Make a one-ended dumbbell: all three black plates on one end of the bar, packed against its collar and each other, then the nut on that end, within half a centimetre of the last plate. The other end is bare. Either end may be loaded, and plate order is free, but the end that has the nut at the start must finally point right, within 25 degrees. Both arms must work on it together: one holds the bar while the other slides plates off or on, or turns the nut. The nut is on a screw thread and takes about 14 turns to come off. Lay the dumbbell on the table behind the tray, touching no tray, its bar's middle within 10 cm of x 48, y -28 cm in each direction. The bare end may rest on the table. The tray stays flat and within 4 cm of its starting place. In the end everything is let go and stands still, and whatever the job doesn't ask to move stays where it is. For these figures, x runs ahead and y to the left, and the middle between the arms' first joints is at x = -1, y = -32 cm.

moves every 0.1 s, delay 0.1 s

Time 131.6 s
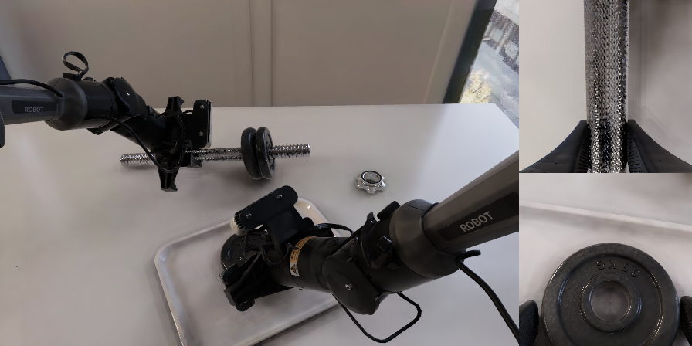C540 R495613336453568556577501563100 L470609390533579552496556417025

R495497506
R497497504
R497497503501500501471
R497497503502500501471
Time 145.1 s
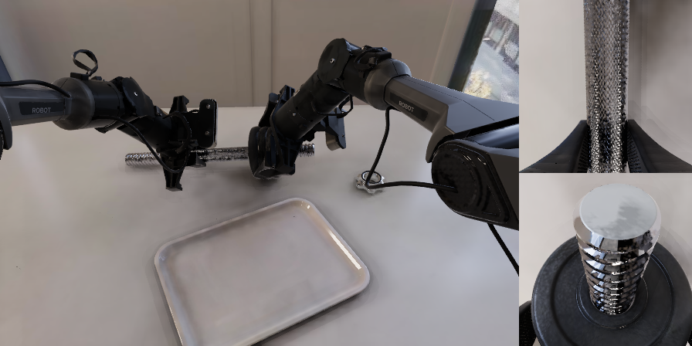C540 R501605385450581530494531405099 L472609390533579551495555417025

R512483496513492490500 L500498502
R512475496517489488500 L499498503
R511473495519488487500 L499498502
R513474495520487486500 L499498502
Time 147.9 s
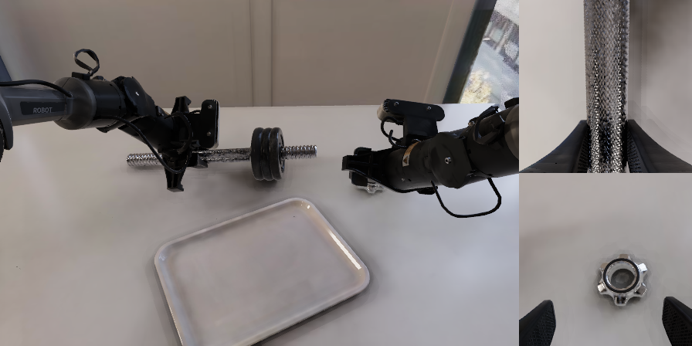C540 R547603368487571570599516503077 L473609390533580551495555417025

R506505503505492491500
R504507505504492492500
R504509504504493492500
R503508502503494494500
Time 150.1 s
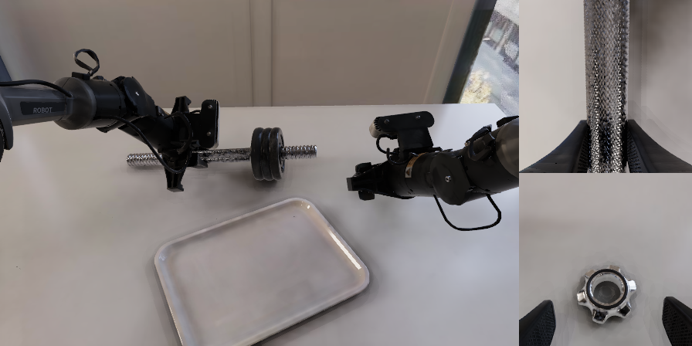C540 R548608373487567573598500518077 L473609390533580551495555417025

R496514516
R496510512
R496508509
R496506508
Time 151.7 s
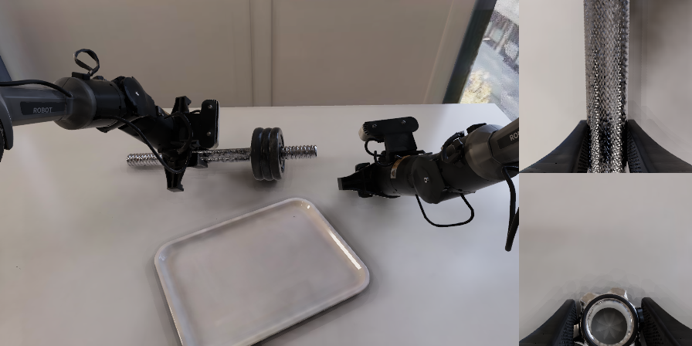C540 R547614380487567573598501517045 L473609390533580551495555417025

R500487499
R500485501
R500483502
R501482502
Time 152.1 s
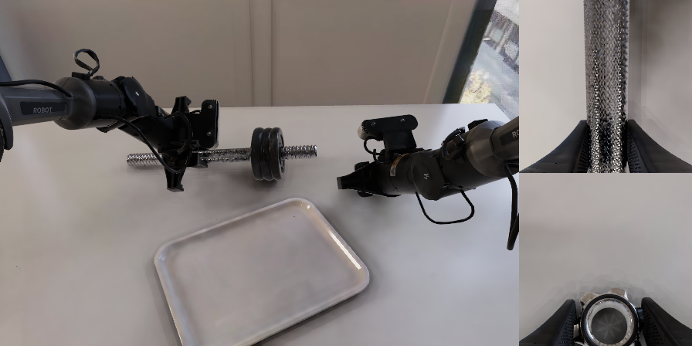C540 R547613379487568572598501518045 L473609390533580551495555417025

R500481502
R500480503
R501483503
R501485503
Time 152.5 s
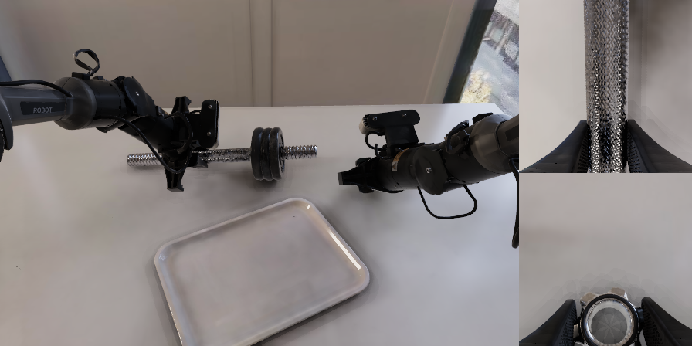C540 R547611378487569572599501517045 L473609390533580551495555417025

R501487504
R501487504
R501488504
R501488504
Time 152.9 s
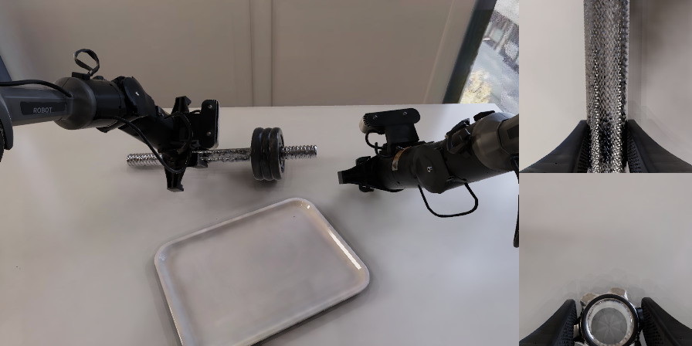C540 R547610378487568572598501517045 L473609390533580551495555417025

R501489504
R501493503
R501497502
hold
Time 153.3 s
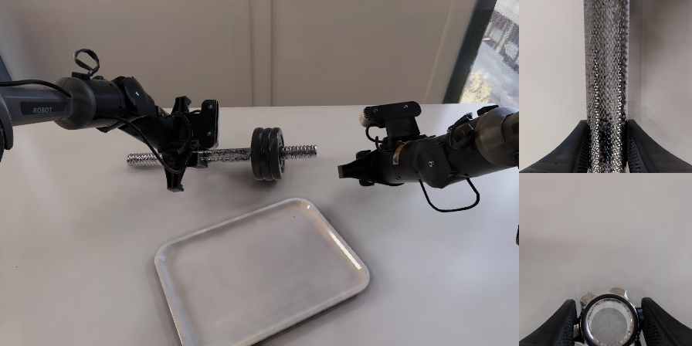C540 R547607379486567573598500518045 L473609390533580551495555417025

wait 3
R500499500499502502490
R499499500498504504490
R498497501497509509490
R496495501495513513490
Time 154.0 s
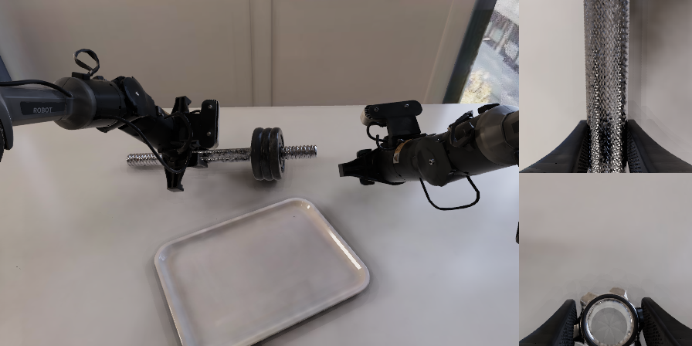C540 R547607380487568572599503515045 L473609390533580551495555417025

R494493501494516516490
R492492501494516518490
R491492501494516519490
R491493500494516519490
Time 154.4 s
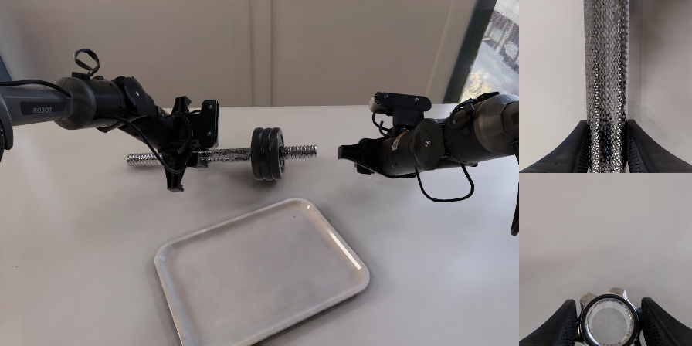C540 R547605381488570570598520496045 L473609390533580551495555417025

R491494500493515520490
R491494500493515520490
R491494500493514521490
R491494501493514521490
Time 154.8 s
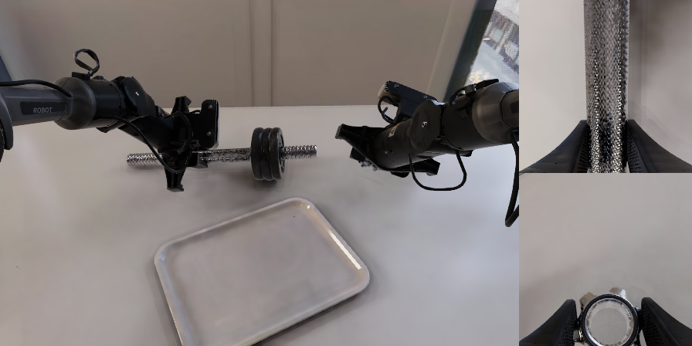C540 R544603381485572568589539478045 L473609390533580551495555417025

R491495501493513521490
R492495501493512521490
R492497501493512521490
R492498501493512522490
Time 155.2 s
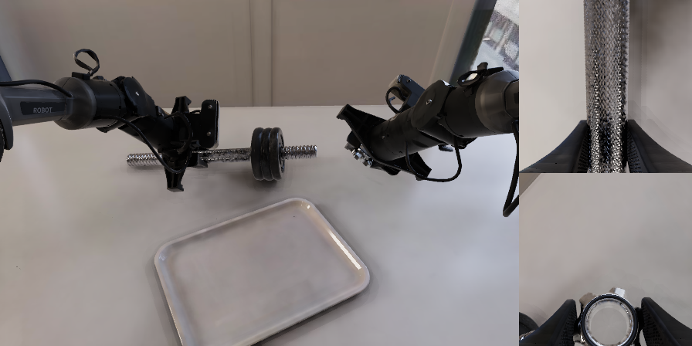C540 R542601382479573565574556462045 L473609390533580551495555417025

R491500501492511522490
R491502501492510521490
R490504500491510522490
R490506500491510522490
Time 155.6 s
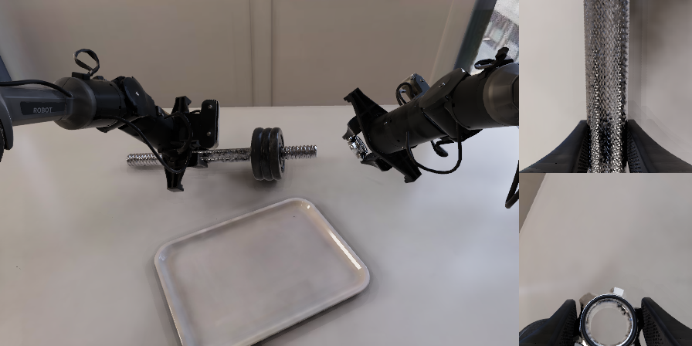C540 R540599383471571564554568450045 L473609390533580551495555417025

R490506500491510523490
R489506500491509523490
R489506500491509523490
R489506500492508523490
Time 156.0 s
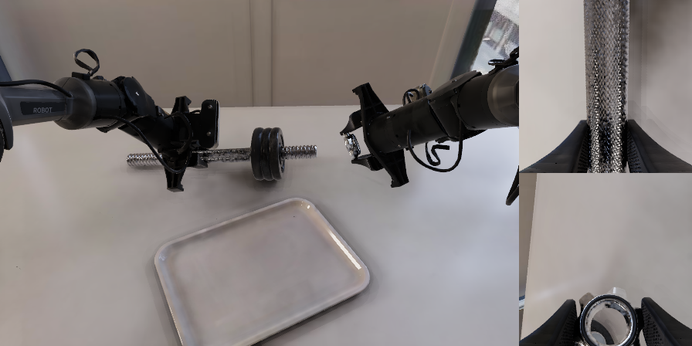C540 R537599383462568562530573439045 L473609390533580551495555417025

R487505500492508522490
R487505501493508522490
R484505500494505517490
R484506499495503511490
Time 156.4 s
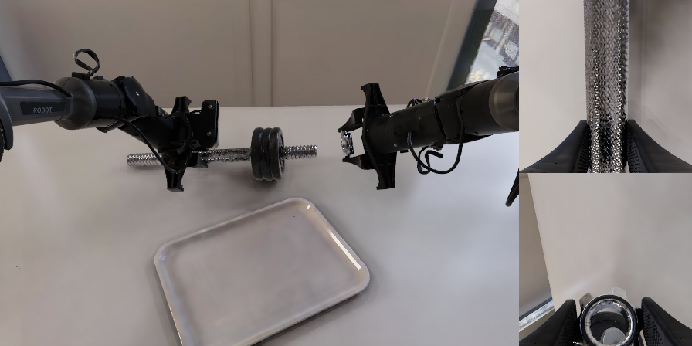C540 R535599384455563563507573432045 L473609390533580551495555417025

R484506499497500507490
R483505498497500506490
R485505498498499505490
R485505498498499504490
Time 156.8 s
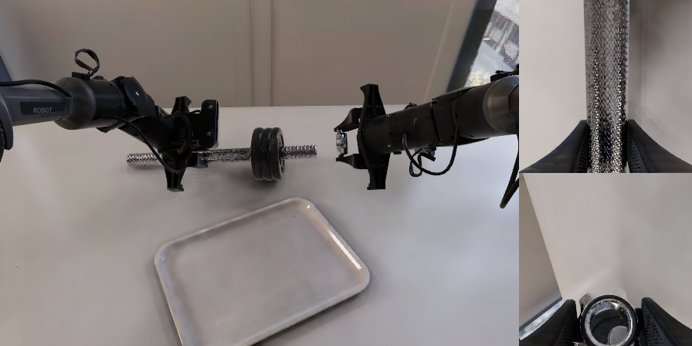C540 R533600385453562563503572431045 L473609390533580551495555417025

R485506498498499503490
R486506498498499502490
R489505498
R492505498
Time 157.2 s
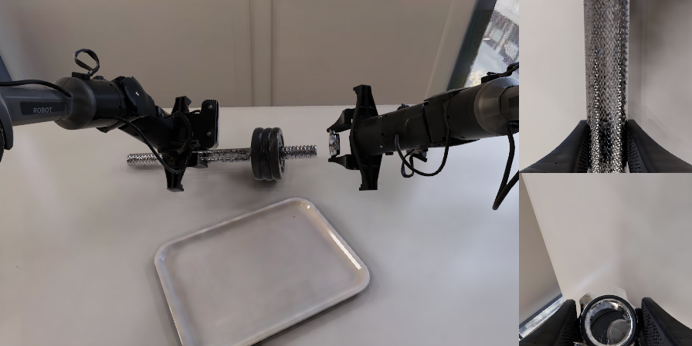C540 R530600385452561563502572431045 L473609390533580551495555417025

R495505498
R496506498
R495506498
R495506498
R496505498
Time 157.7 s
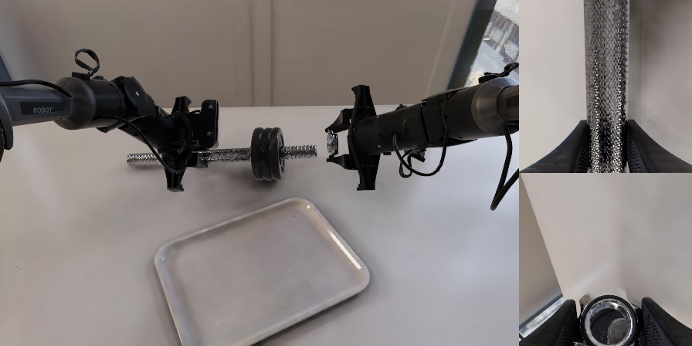C540 R530601385452562562502572430045 L473609390533580551495555417025

R496503498
R498501499
hold
hold
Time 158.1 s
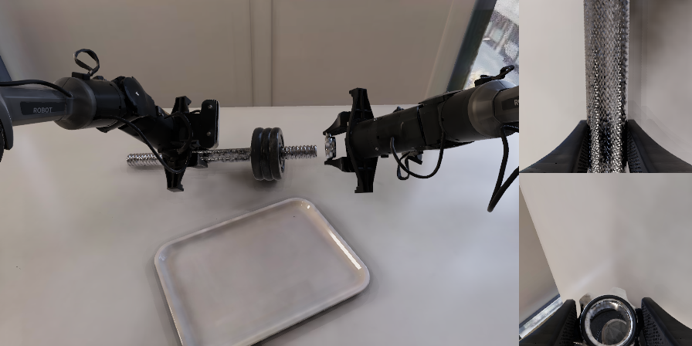C540 R529601385452562562502571430045 L473609390533580551495555417025

hold
R499500498
R499500497
R499501495
R499501494
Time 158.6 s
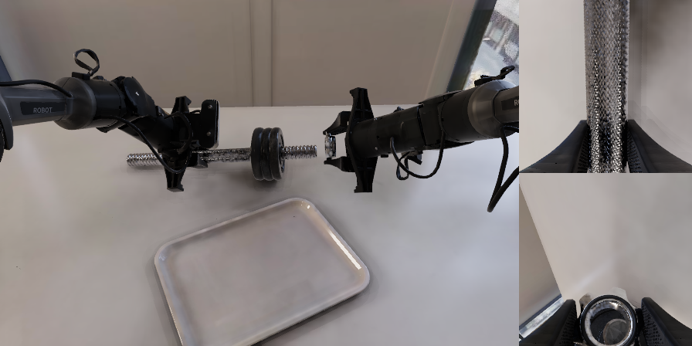C540 R529601385451562562501571430045 L473609390533580551495555417025

R499500495
R499498497
R499497498
R499497498
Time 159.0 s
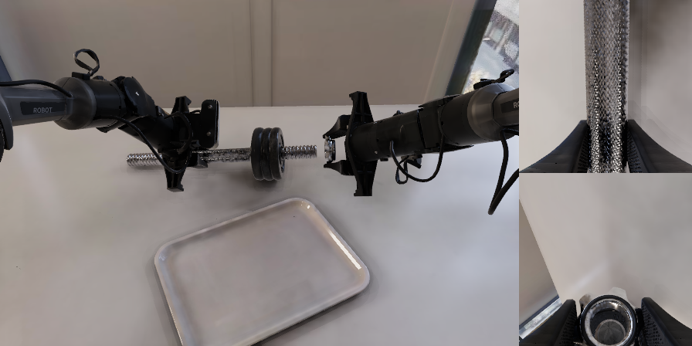C540 R529602384451562562501571429045 L473609390533580551495555417025

R500497498
R500497498
R500497499
hold
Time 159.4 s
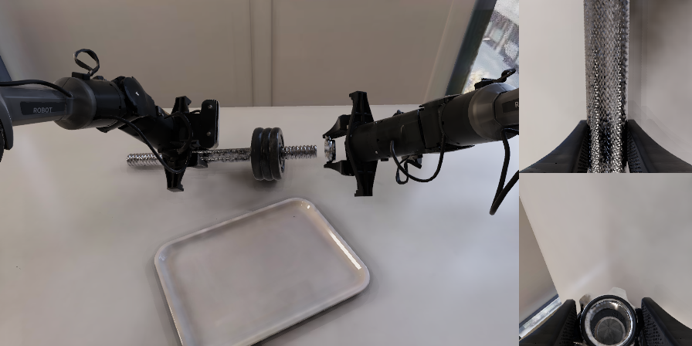C540 R529602383451562562502571430045 L473609390533580551495555417025

hold
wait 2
R497502500
R494502500
R490503501
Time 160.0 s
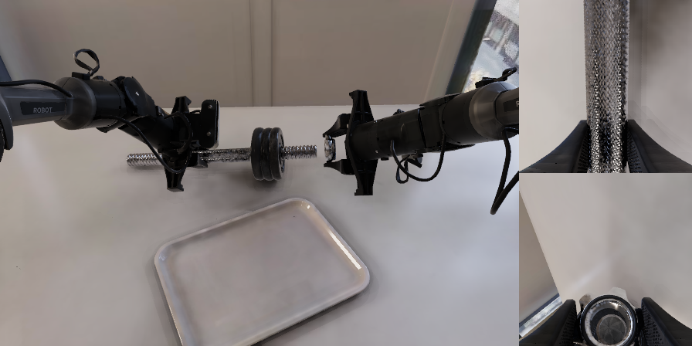C540 R528601383451562562501571430045 L473609390533580551495555417025

R489504502
R488505503
R489505503
R492505503
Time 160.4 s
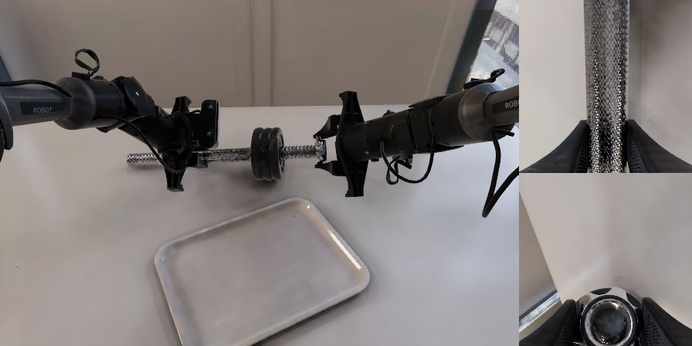C540 R524602383451562562502572430045 L473609390533580551495555417025

R493504502
R493504501492501501490
R493504500485502502490
R494504498479502503490
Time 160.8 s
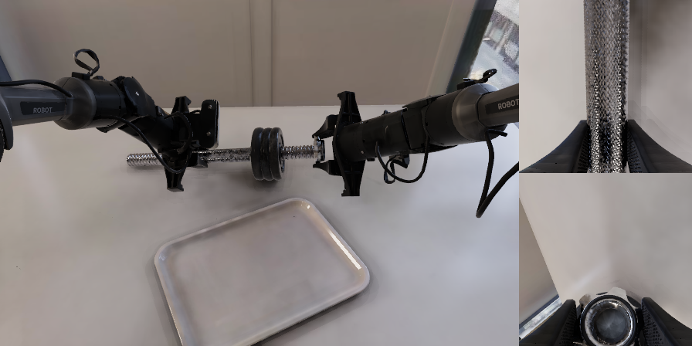C540 R524602384452565559499567426045 L473609390533580551495555417025

R495503497477502503490
R496502497476503503490
R497502496475503503490
R499502497476503503490
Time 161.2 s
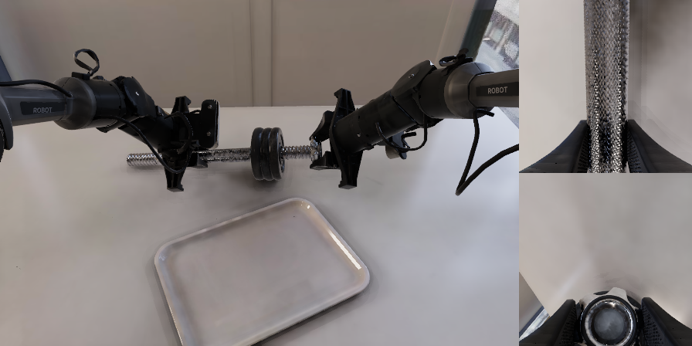C540 R523603383451576542496547412045 L473609390533580551495555417025

R498502496476504503490
R498502497476504503490
R499502497476504502490
R500502497483503501490
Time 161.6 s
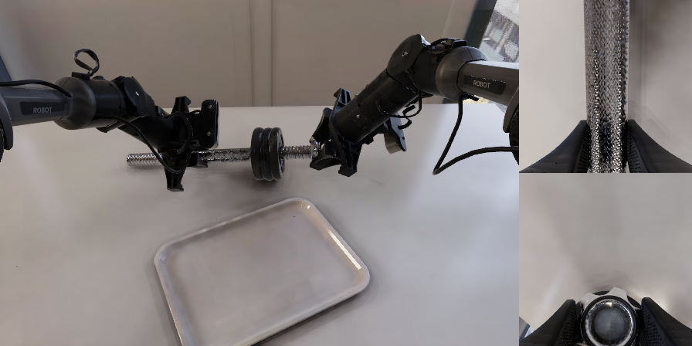C540 R523603382449583523492522403045 L473609390533580551495555417025

R501502498491502501490
R504502500496501500490
R505502502
R506502502
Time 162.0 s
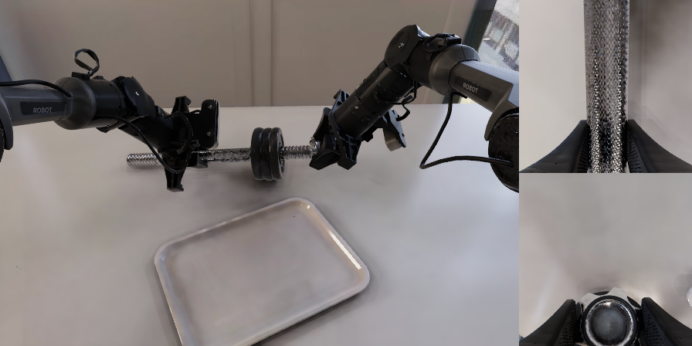C540 R523603382449584518491515402045 L473609390533580551495555417025

R509502503
R511502504
R512502505
R511502505
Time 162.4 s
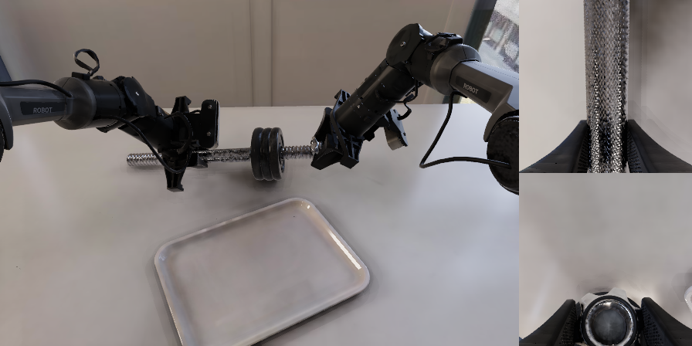C540 R523603382449584516492514401045 L473609390533580551495555417025

R511502505
R511502505
R511502505
R511502505
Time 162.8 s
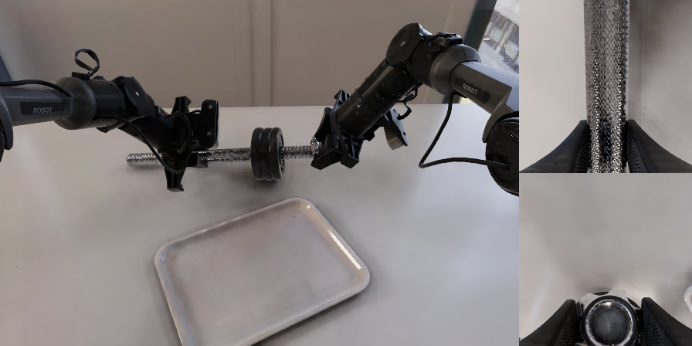C540 R523603382449584516492514401045 L473609390533580551495555417025

R511502505
R510502505
R509502504
R508502504 L498500500
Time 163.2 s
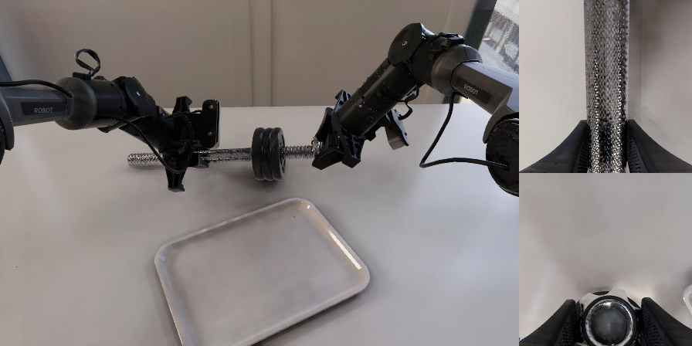C540 R524603382448584515492513401045 L473609390533580551495555417025

R507501503 L498500500
R506501503 L498500500
R506501503 L498500500
R506501503 L498500500
R506501503 L498500500
R506501503
R506501503
R506501503
R506501503
R506501503
R506501503
R502501502
R498501501
R495501499
R493501499
R493501498501501499528
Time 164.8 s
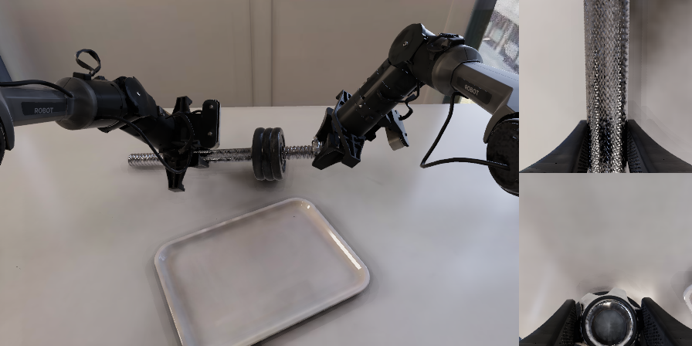C540 R524604382448584516490513401045 L473609390533580551495555417025

R493501498501500499528
R492500498501499500520
R486501495
R482501492499497500500
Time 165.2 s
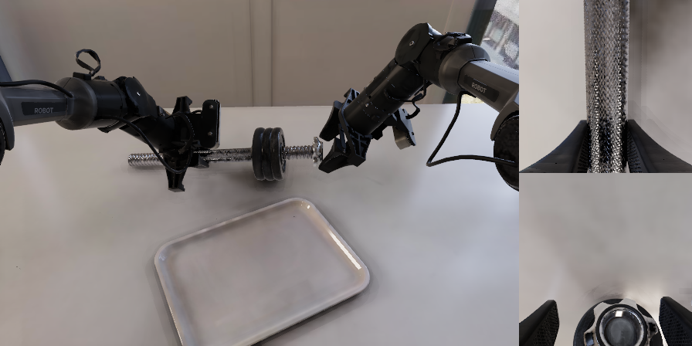C540 R527604384450584519487514402072 L473609390533580551495555417025

R481501492499497500500
R483501493
R487499494502498498500
R493497496504499496500
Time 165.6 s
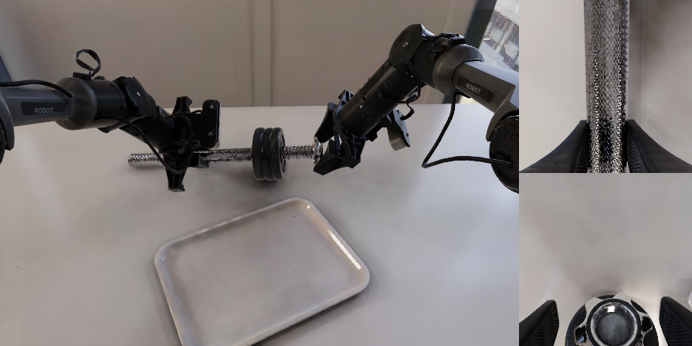C540 R523604382450585517490514402072 L473609390533580551495555417025

R498492498509501492500
R501489499513501489500
R500487499516501486500
R500487499517501485500
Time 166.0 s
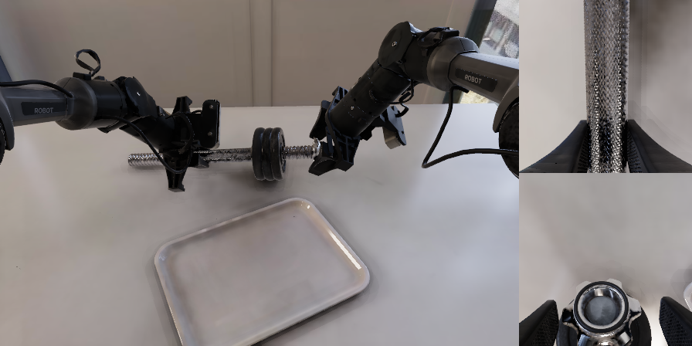C540 R522601380458587527491526404072 L473609390533580551495555417025

R499489500514501488488
R500492501511501491488
R502496502506501494493
R504498502503501497500
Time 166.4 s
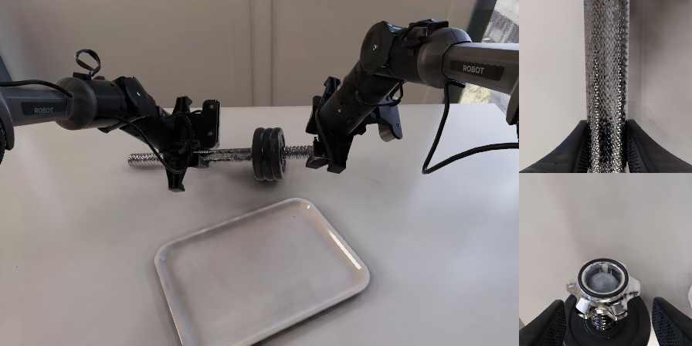C540 R521598380468587539494539408061 L473609390533580551495555417025

R503500502
R502500501
R502500501
hold
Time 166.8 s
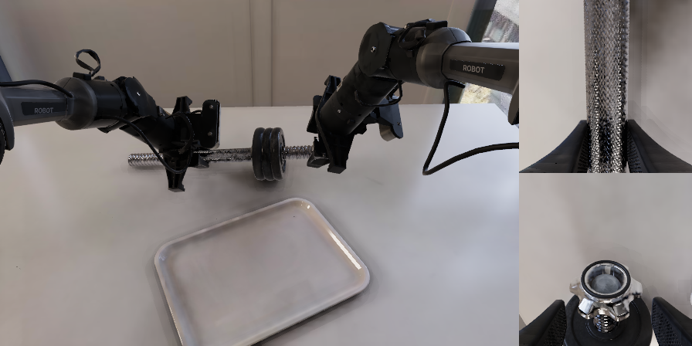C540 R521598380469587539494539408061 L473609390533580551495555417025

hold
hold
R500507495 L502502500
R499516490 L504503500
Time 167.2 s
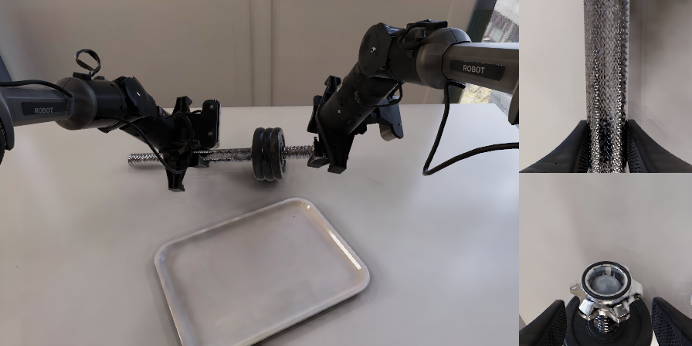C540 R522598380469586540494540408061 L473609390533580551495555417025

R500522495 L503503500
R500524502 L502503500
R500528505 L502503500
R502532507 L502503500
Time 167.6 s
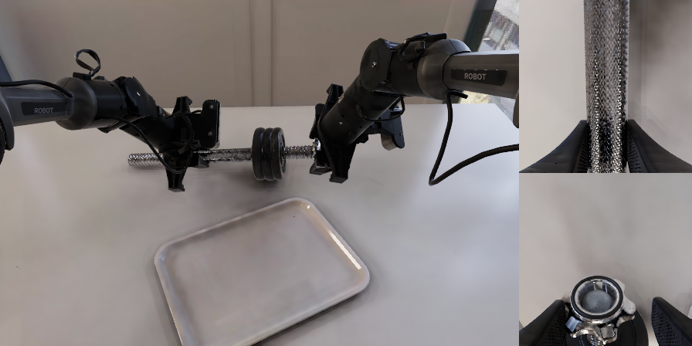C540 R522602380470585543494543410061 L473609390533579551495555417025

R502523511 L502503501
R502512515497499500500 L502503500
R499496506 L502503500
R497482497 L502503500
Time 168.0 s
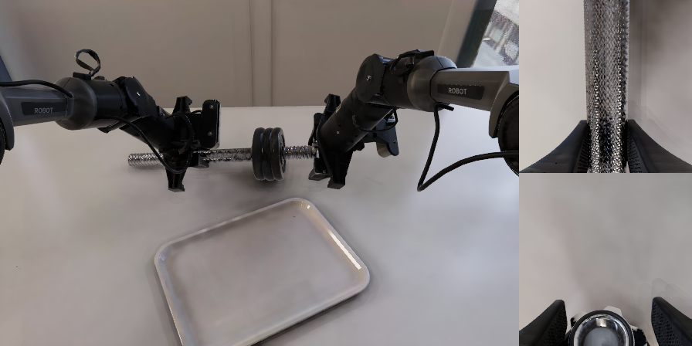C540 R523607384469586541495542409061 L473609390533579551495555417025

R496476489 L502502500
R494471486 L502502500
R496488492499500500490 L502502500
R499508499498500500490 L502502500
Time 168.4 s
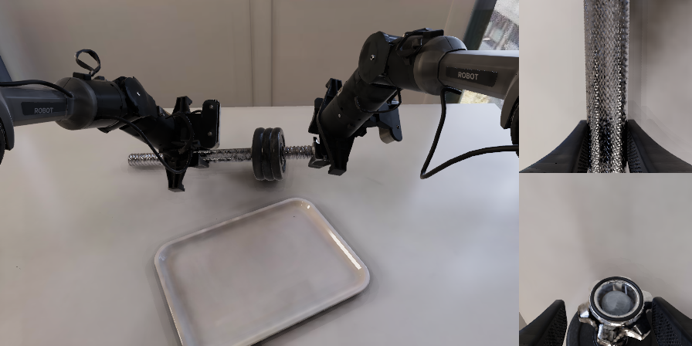C540 R522598382469585542494543410056 L473609390533579551495555417025

R502531500497499499494 L501502501
R505543501 L502502500
R505541501 L502501500
R504524509
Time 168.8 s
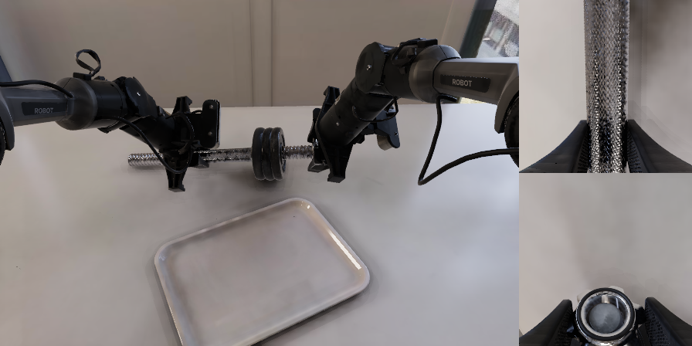C540 R523606383470586542495543410051 L473609390533579551495555417025

R502510515
R499490509497500501500
R496473501
R497473497
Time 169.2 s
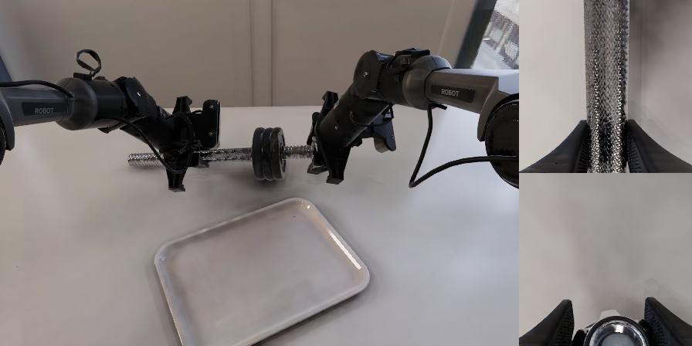C540 R522607385470587539495540408051 L473609390533579551495555417025

R495471493
R494469489
R495488486
R498511485
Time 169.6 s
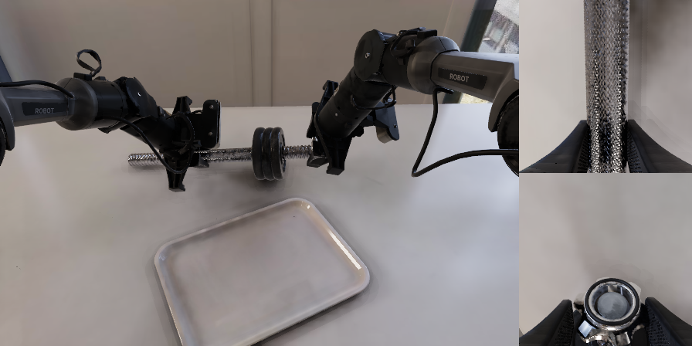C540 R521599382470587539494540408051 L473609390533579551495555417025

R502533496
R504543506
R502537505
R502524510496499500500
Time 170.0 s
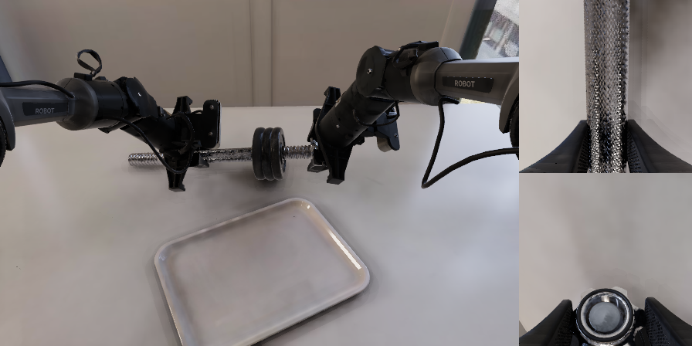C540 R523606383470585544494544411051 L473609390533579551495556417025

R500510514496499500500
R497489508496499500500
R496472501
R498473497
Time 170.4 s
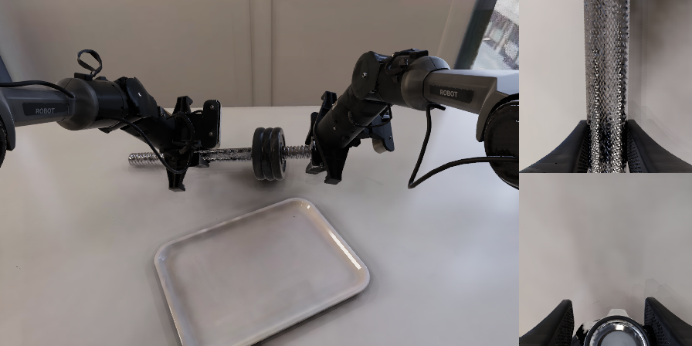C540 R522607385470587539495540408051 L473609390533579551495556417025

R496471493
R494469490
R496488487503500501500
R499511485
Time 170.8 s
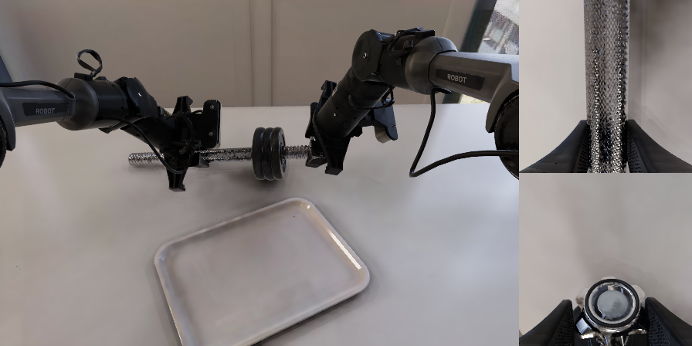C540 R521599382470587539495539408051 L473609390533579551495556417025

R502531496
R503542506
R502536505
R502524510496500500500
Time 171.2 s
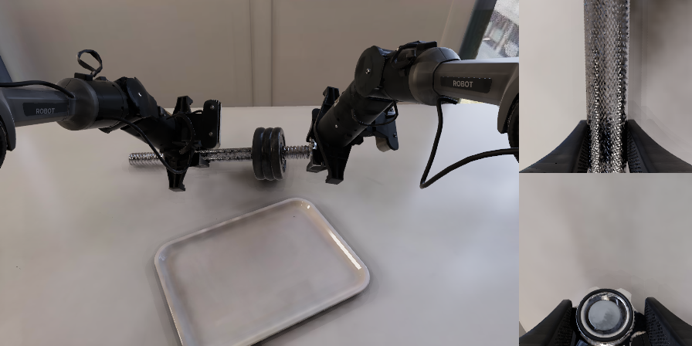C540 R522606383470585544494544410051 L473609390533579551495556417025

R501510515496500500500
R498490509496499500500
R497473501
R498473497
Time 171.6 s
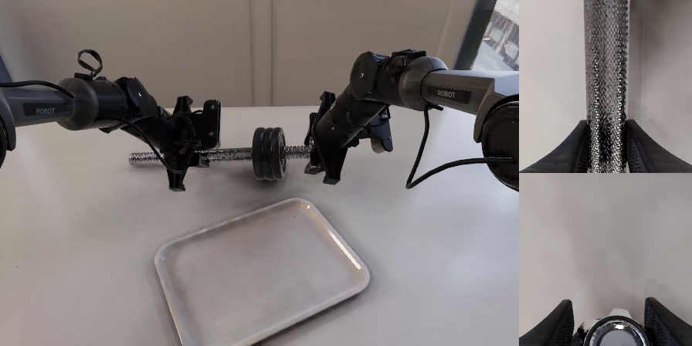C540 R521607385470587539496540408051 L473609390533579551495556417025

R496471493
R494469490
R496489487503501501500
R499511485
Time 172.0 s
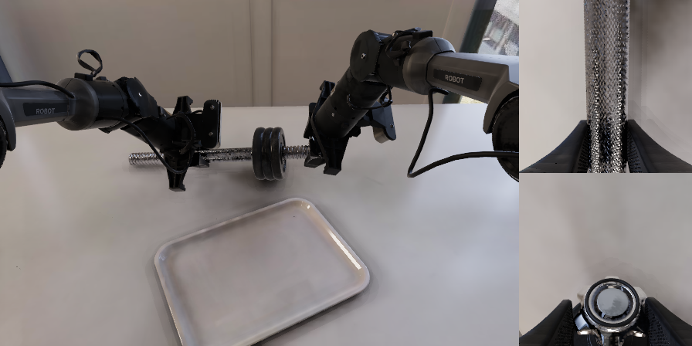C540 R520599382470587539495539408051 L473609390533579551495556417025

R503532496
R504542506
R502536505
R502524510496499500500
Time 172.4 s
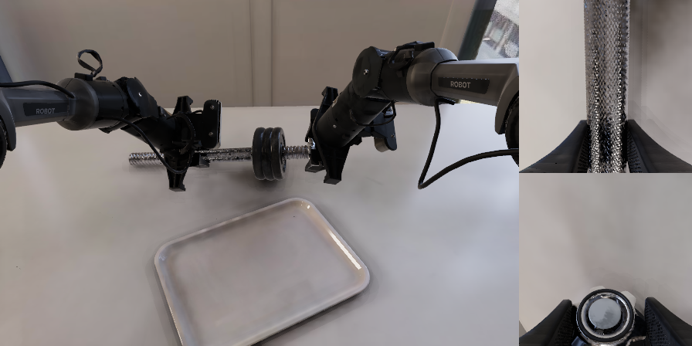C540 R521606383470585544494544411051 L473609390533579551495556417025

R501510514496499500500
R498490508496499500500
R496472501
R497474497
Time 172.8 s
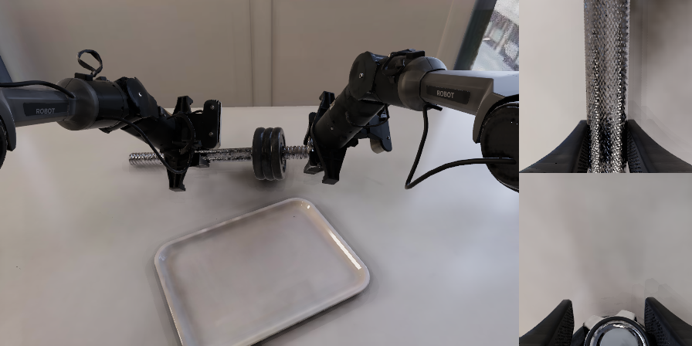C540 R521607385470587539495540408051 L473609390533579551495556417025

R496472493
R494469490
R496489486
R499511485
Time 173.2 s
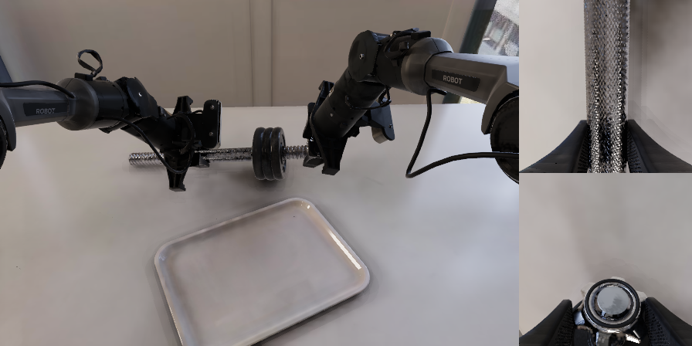C540 R520599382470587539494539408051 L473609390533579551495556417025

R503531496
R504542507
R502537505
R502524510496499500500
